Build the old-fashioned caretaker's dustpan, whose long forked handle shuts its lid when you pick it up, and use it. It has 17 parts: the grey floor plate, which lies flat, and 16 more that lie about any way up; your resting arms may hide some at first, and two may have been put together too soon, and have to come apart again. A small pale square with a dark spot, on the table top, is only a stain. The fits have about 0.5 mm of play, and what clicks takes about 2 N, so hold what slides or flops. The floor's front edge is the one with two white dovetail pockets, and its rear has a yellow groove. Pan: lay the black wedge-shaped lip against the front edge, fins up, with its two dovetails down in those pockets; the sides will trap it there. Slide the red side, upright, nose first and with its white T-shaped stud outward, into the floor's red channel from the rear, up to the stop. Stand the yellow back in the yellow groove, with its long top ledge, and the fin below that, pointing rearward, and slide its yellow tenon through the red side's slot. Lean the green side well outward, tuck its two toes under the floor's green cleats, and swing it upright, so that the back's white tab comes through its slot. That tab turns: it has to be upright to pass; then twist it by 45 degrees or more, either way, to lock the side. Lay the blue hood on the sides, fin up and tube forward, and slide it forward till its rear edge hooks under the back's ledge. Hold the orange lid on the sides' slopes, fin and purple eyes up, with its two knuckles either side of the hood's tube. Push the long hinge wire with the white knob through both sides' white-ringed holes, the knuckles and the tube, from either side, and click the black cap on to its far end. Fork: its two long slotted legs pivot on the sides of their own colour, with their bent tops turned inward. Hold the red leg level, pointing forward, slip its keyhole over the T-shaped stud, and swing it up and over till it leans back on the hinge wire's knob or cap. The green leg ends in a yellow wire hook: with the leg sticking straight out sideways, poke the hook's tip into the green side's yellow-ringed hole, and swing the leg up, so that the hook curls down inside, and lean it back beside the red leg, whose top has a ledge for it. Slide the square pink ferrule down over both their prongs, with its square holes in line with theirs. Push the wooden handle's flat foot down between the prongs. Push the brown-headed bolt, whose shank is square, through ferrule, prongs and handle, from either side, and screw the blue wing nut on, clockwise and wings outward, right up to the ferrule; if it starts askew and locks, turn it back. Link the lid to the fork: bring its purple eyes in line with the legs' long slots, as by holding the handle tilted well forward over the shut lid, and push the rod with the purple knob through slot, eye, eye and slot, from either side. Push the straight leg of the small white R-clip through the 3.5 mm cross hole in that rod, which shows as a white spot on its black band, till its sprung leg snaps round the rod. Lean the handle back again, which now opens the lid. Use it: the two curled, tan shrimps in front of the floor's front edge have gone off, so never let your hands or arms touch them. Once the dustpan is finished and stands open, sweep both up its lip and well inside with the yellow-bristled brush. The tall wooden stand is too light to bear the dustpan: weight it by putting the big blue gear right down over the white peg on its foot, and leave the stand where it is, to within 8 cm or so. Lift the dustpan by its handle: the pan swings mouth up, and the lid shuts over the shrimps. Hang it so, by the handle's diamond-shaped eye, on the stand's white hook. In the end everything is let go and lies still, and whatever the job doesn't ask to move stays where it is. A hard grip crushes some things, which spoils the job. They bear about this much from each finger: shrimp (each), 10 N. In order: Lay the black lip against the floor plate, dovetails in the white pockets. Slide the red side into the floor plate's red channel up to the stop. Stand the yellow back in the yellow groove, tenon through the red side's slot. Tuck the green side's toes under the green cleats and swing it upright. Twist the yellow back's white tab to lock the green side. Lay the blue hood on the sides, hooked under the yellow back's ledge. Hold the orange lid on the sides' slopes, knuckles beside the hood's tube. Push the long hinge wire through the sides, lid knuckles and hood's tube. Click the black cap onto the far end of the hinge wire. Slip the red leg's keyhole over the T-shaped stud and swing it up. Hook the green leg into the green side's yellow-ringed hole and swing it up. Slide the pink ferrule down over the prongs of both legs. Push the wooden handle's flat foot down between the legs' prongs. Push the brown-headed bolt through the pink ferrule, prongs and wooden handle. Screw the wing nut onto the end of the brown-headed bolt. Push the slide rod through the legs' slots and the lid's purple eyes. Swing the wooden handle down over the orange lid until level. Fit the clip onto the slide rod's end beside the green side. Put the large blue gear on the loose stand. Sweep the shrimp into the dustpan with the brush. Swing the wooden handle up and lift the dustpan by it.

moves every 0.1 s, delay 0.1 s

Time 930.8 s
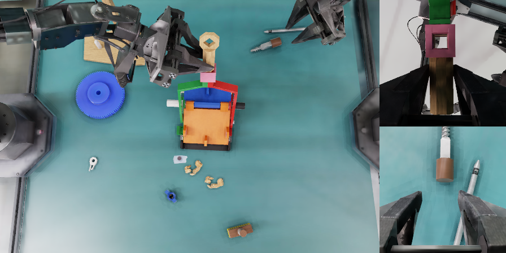C577 R555683353443580483469499595035 L503638313586548481503532595021

R495495504
R496496504
R497497502
R499498501
hold
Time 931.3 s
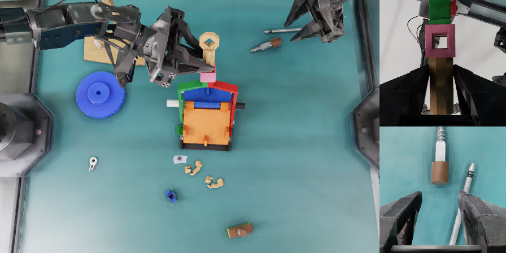C577 R554682354441579483470498595035 L503638313586548481503532595021

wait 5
R495506498499501501500
R491512496498502501500
R492513496
R492514493
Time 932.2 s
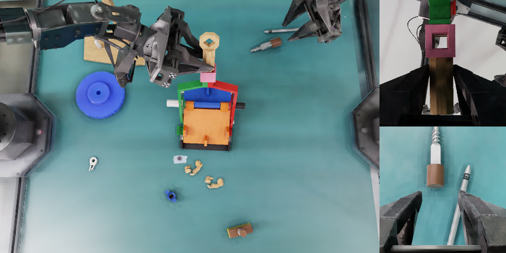C577 R552684355440578485472497596035 L503638313586548481503532595021

R492514492498500500500
R493513492
R494512491
R495511491
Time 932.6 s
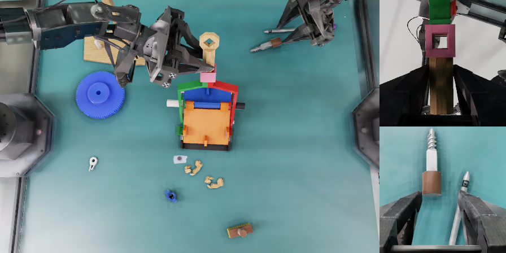C577 R550686355439578485473497596035 L503638313586548481503532595021

R496510490
R496510491
R496511491
R496511491
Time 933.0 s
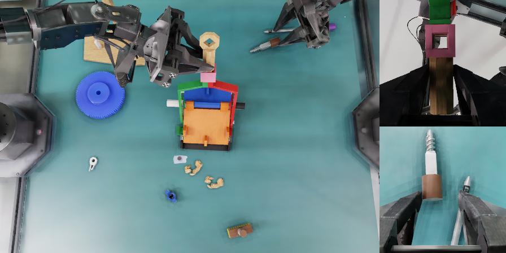C577 R548689354439578485473498596035 L503638313586548481503532595021

R498508491
R499506492
R500505492
R501505492
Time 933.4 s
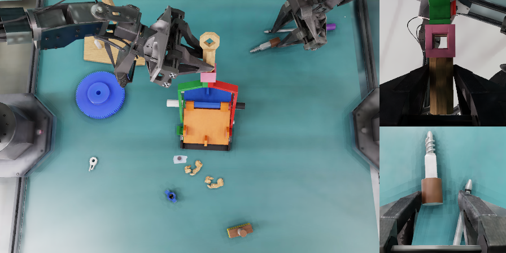C577 R547690354439578485473498596035 L503638313586548481503532595021

R501504492
R501504492
R500504494
R500503496
R500502498
